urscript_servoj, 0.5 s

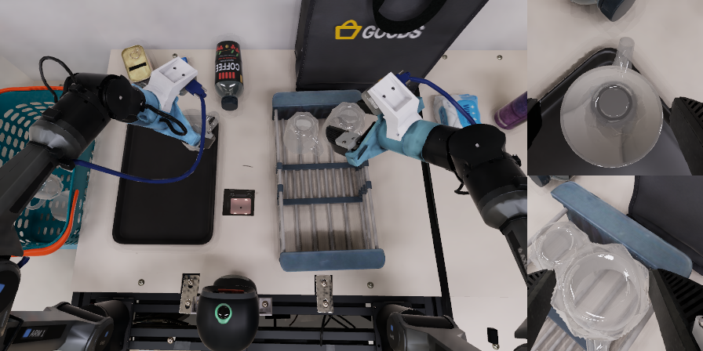R joints -4 84 -52 54 38 -82, 379 -183 286, 55 47 -69, 66 -75 1, 69. L joints -16 101 -75 -11 48 30, 393 137 241, 30 -23 -93, -64 -77 -1, 93. Camera 108 -28 832, 28 1 -96, 1 -100 -1
servoj([-0.0716, 1.4706, -0.9084, 0.9462, 0.6680, -1.4280]) # right
rq_move(68) # right
servoj([-0.2873, 1.7552, -1.3073, -0.1980, 0.8462, 0.5163]) # left
rq_move(1) # left

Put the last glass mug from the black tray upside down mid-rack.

servoj([-0.0811, 1.6067, -0.8236, 1.2093, 0.5820, -1.7478]) # right
rq_move(180) # right
servoj([-0.2860, 1.7809, -1.2456, -0.2351, 0.7679, 0.5622]) # left
rq_move(114) # left
